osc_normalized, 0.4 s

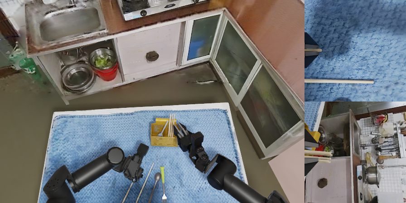R 539 -87 219, 85 49 -17, 49 -87 -8, 18. L 342 118 27, 0 1 -100, -39 -92 -1, 4. Camera 67 10 1285, 50 2 -87, 3 -100 -1

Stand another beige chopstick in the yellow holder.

[-0.279, -0.157, 0.031, -0.095, 0.108, 0.010, 0.66, 0.139, -0.093, 0.293, -0.135, -0.216, -0.013, 1.00]
